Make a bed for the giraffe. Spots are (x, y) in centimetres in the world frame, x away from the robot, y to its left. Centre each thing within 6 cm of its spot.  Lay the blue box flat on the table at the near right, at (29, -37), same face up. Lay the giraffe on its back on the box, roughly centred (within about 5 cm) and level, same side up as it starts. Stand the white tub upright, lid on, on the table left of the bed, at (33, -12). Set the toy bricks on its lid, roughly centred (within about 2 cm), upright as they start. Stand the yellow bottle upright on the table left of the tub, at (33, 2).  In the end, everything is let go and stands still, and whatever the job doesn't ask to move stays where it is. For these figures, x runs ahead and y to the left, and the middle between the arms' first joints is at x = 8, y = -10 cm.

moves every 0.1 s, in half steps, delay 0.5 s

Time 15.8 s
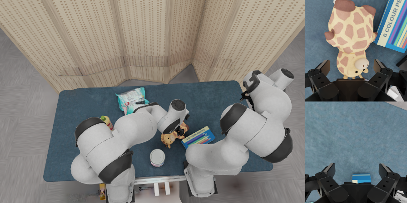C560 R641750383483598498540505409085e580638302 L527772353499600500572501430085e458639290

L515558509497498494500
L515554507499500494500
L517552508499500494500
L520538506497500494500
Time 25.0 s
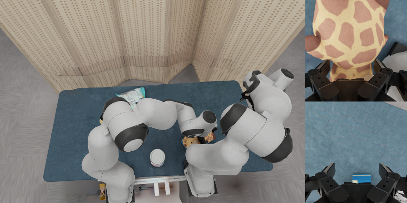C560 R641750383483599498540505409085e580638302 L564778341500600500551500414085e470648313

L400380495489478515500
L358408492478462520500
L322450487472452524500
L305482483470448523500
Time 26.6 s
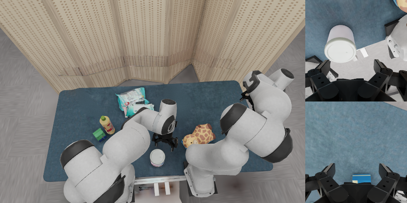C560 R641750383483599498540505409085e580638302 L509766315496587451597491476085e453640270

L504502482499496508500
L509498487499498506500
L509496489501500506500
L507496487499500506500
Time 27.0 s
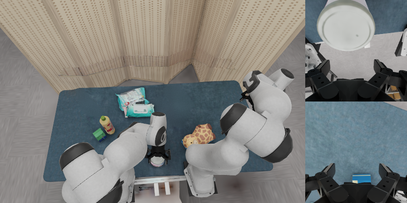C560 R641750383483599498540505409085e580638302 L501776298500580440600497496085e452640268

L507496489499502506500
L507496493
L506496497
L504496498
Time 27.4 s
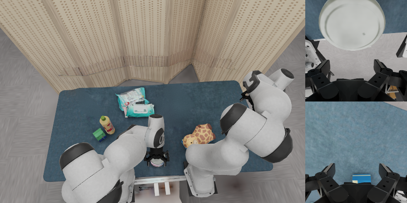C560 R641750383483599498540505409085e580638302 L501776298501580440600497498085e452640267

hold
hold
hold
hold
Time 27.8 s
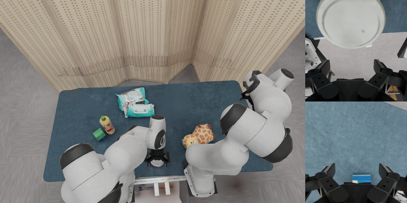C560 R641750383483599498540505409085e580638302 L502776297498580440600500497085e451640267

L498520500498500500491
L498542502498500500491
L497558512498500500488
L498568524498500500494
L497554538
L497538552
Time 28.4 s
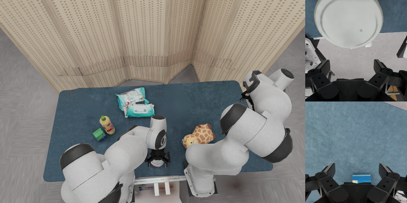C560 R641750383483599498540505409085e580638302 L502776296498580440600500497079e452640269

L503522577
L504514595
L504510611
L504512621
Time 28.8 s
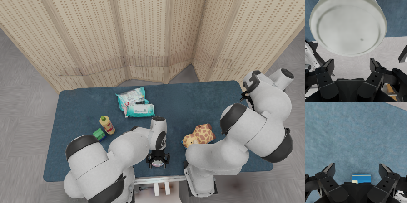C560 R641750383483599498540505409085e580638302 L502782297498580440600501498070e455639276

L503514625
L503514625
L503516623
L504514621
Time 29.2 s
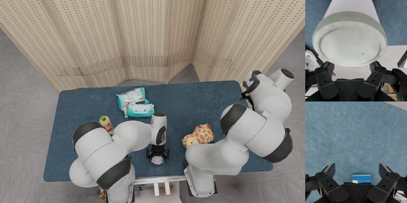C560 R641750383483599498540505409085e580638302 L502783307497580440600501497070e457639288

L503514605
L500512588
L497512560
L495512536
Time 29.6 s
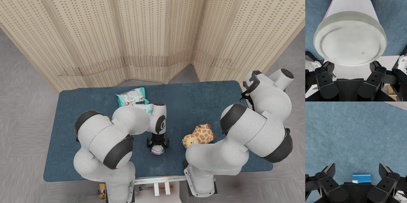C560 R641750383483599498540505409085e580638302 L503783324498581441600500496070e457641301

L492510519
L489508511
L487506511
L487506511
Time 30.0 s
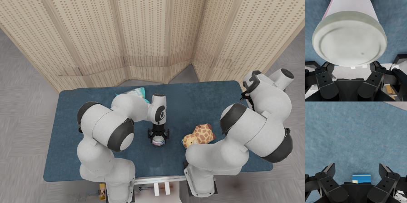C560 R641750383483599498540505409085e580638302 L505784338499580440600499497070e456643311

L487506511
L489506507
L494504503
hold
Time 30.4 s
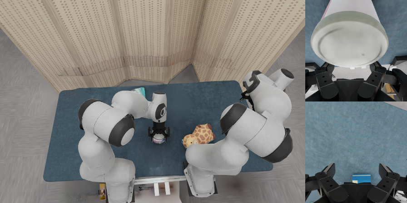C560 R641750383483599498540505409085e580638302 L505784339499580440600499497070e456644314

hold
hold
hold
L500476496
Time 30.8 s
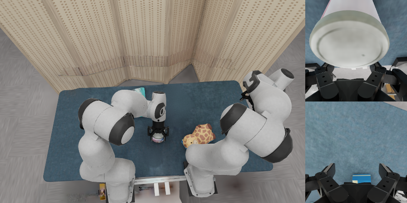C560 R641750383483599498540505409085e580638302 L503785340498579439600500497070e456645315

L501450494
L499412494
L496380496
L465368505510496499500
L439368513516492497500
L400378521522488496500
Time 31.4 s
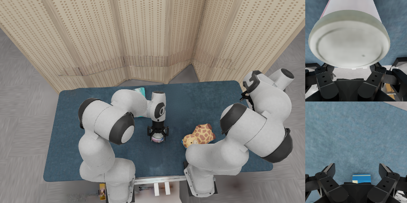C560 R641750383483599498540505409085e580638302 L503783340497579438600501496070e456644313

L372388523527486494500
L353398523529486494500
L344406521528488496500
L341414522530492497500
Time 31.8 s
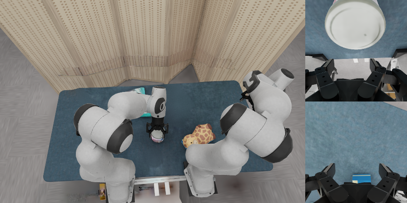C560 R641750383483599498540505409085e580638302 L500769342495579439600503497070e454641303

L343422523530492499500
L343434525530492499495
L343444525528492498495
L341458526528494496500
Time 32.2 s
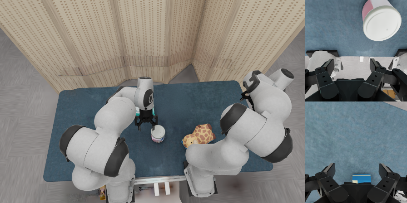C560 R641750383483599498540505409085e580638302 L477752350500586449600503507070e452639282

L343468531528494496500
L348482537528494496500
L356492542528494498500
L386498538524498498500
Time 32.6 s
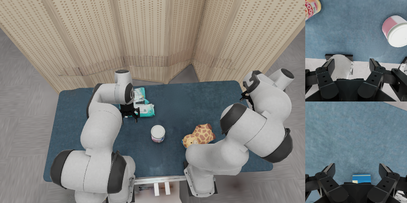C560 R641750383483599498540505409085e580638302 L454743356502592460599504513065e452639271

L413500535520500500500
L453500528514504499500
L484500523510506499500
L501500516506506499500
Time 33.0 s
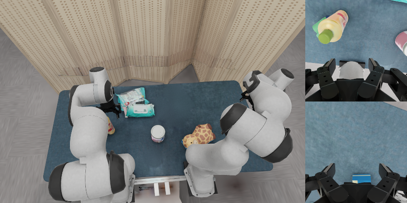C560 R641750383483599498540505409085e580638302 L426739361504596472598502521065e452640268

L507500515506506499500
L507500513506506499500
L507500513506506499500
L507500509506506499500
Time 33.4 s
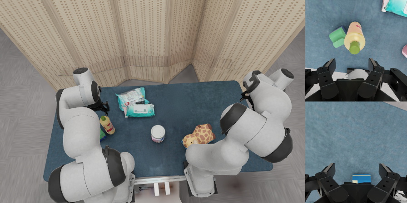C560 R641750383483599498540505409085e580638302 L417739363504597477597502523065e451640269

L507500507504504498500
L510500503
L510500501
L510500499
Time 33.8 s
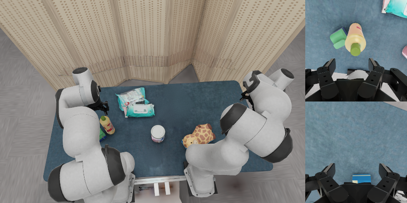C560 R641750383483599498540505409085e580638302 L417739364503597478598502522065e451640270

L508500499
L506500499
L504500498
L504500496
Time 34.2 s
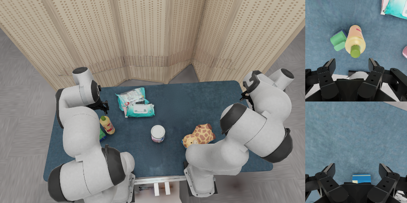C560 R641750383483599498540505409085e580638302 L417739365503598479598502520065e451640270

L502500496
hold
hold
hold
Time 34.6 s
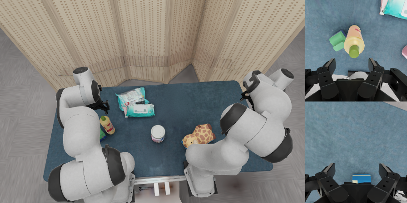C560 R641750383483599498540505409085e580638302 L418739365504598479598501520065e451640270

hold
hold
hold
hold
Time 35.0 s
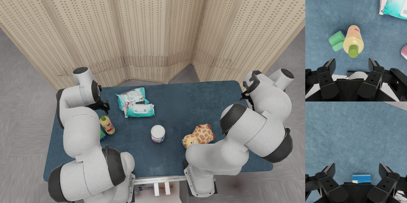C560 R641750383483599498540505409085e580638302 L418739365504598479598500520065e451640269

L500524502
L502546502
L502566502
L504578502
L504572502
L504564504
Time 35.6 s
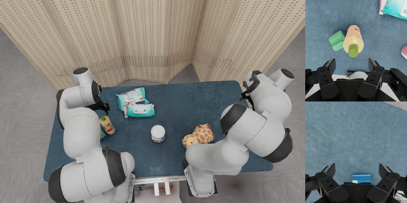C560 R641750383483599498540505409085e580638302 L418739365504598480598501520065e451640269

L501542506
L501524508
L501510508498500500460
L501504508498500500460
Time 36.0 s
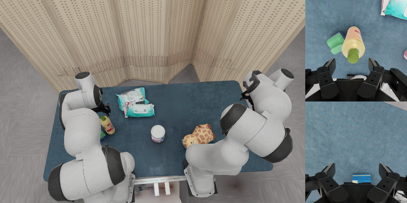C560 R641750383483599498540505409085e580638302 L418748364504598481598500520065e451639271

L501504506498500500460
L501504506498500500460
L501502506498500500460
L499502506498500500469
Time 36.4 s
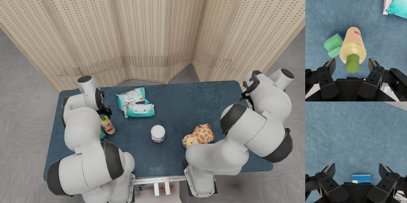C560 R641750383483599498540505409085e580638302 L418753364504598480598500520056e449639274

L500506500498498500476
L500506500498498500476
L500506500498498500476
L500506500
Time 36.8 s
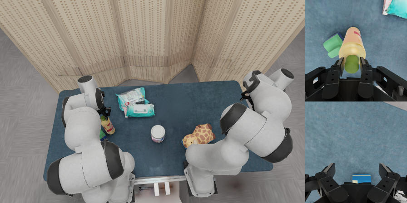C560 R641750383483599498540505409085e580638302 L419753365504598481598500520024e449639274

L500506500
L500506500
L500506500
L500506500
L500506500
L500506500
L500506500
L500506500
L500506500
L500506500
L500506500
L502478498
L506452497
L541426486498510500490
L576404477498520500490
L618406464500534500490
L645418450502544500490
L656438439504548500490
L655454431504548500490
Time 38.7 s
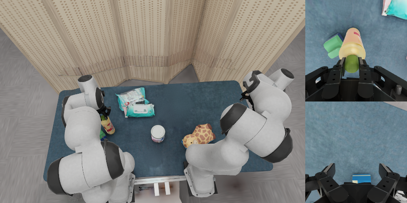C560 R641750383483599498540505409085e580638302 L420752365504598479598500519024e450639272

L649468427504552500490
L643474428504554502490
L618490438502544502490
L595504448502532500490
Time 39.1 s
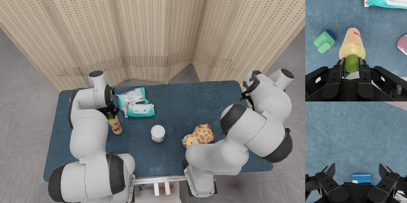C560 R641750383483599498540505409085e580638302 L439743362501597478600499501024e452641264

L551518464502518500490
L518530479502508500490
L497532494
L492532499
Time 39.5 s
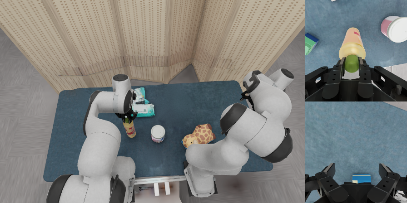C560 R641750383483599498540505409085e580638302 L464742354495598479597500476024e451644255

L496530502
L498530504
L500516504
L500504504
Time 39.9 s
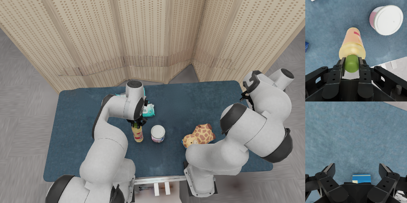C560 R641750383483599498540505409085e580638302 L471747349493597478595500469024e451645253

hold
hold
hold
hold
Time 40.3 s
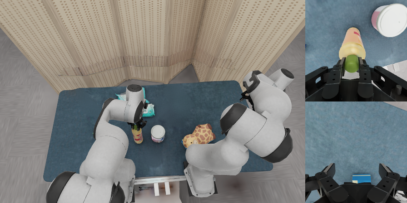C560 R641750383483599498540505409085e580638302 L470753349493597479595500469024e451644254

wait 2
L496502502502500500534
L496502502502500500534
L496502500502500500534
L496500498502500500524
L496498496500500500515
L496496498500500500506
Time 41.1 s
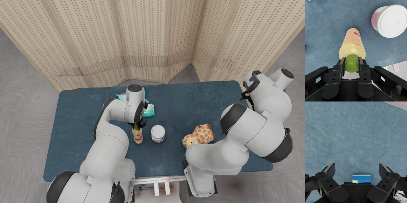C560 R641750383483599498540505409085e580638302 L470753350493598479595500469024e451644254

L496496498
L496496498
L496496498
L496496498
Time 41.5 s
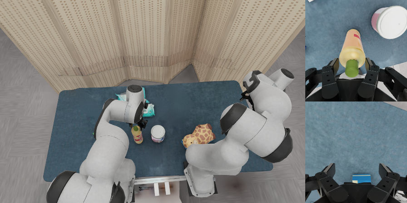C560 R641750383483599498540505409085e580638302 L470753350493598480595500469058e451644254

L496498498
hold
hold
L500472498
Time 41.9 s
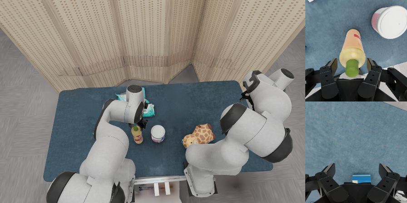C560 R641750383483599498540505409085e580638302 L470753350493598480595500469058e451644254

L498444498
L472410502500494500500
L445386507500486500500
L391404511502466500506
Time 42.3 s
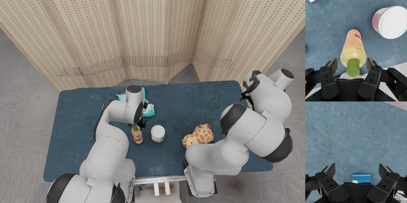C560 R641750383483599498540505409085e580638302 L470753350493598481595500469058e451645253

L344430513504448502506
L316482512502438504508
L309524507500434504500
L319570504498428504510
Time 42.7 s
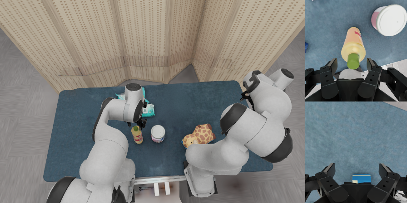C560 R641750383483599498540505409085e580638302 L467743349495598480596499473060e453647249

L331602509498422504505
L346630513497422506508
L356646514495424506505
L366652514495428506509
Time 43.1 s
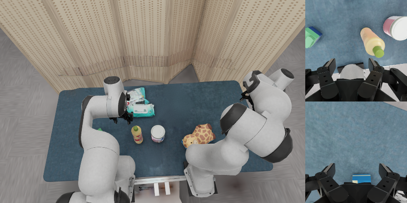C560 R641750383483599498540505409085e580638302 L445737351501598481600499498069e456648247

L372652515494432503500
L392630515494444503505
L410608514494454503500
L441572513494472503500
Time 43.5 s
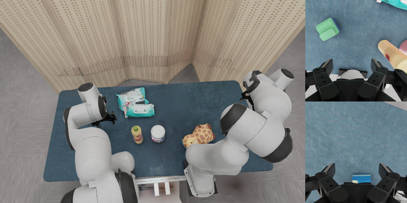C560 R641750383483599498540505409085e580638302 L420754352508599486592498539080e458644261

L463540515494484503500
L477518516495492506500
L481508514495494506500
L483506513497496506500
